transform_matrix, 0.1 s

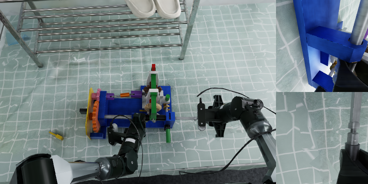R 255 -266 87, 22 16 -96, 98 -7 21, 20. L 266 -22 85, 80 -30 -52, 54 -4 84, 21. Camera -8 -1 899, 43 -1 -90, -5 -100 -1
right matrix: 0.035 0.976 0.215 0.255 0.985 -0.069 0.156 -0.266 0.168 0.206 -0.964 0.087; gripper: 0.020
left matrix: 0.270 0.535 0.801 0.266 0.955 -0.039 -0.296 -0.022 -0.127 0.844 -0.521 0.085; gripper: 0.021

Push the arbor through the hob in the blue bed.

right matrix: 0.042 0.974 0.221 0.257 0.985 -0.078 0.153 -0.259 0.166 0.211 -0.963 0.088; gripper: 0.000
left matrix: 0.270 0.535 0.801 0.266 0.955 -0.039 -0.295 -0.022 -0.127 0.844 -0.521 0.085; gripper: 0.019
